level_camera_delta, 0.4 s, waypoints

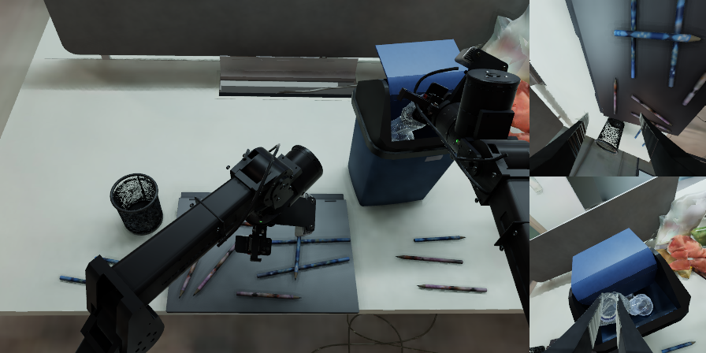R 295 540 537, 1 45 89, 91 36 -19, 18. L -5 734 420, -15 92 35, -7 34 -94, 75. Camera 856, 2 82 57, 100 -3 0

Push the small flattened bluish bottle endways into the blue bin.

R493549503477496496482 L500500500500500500501
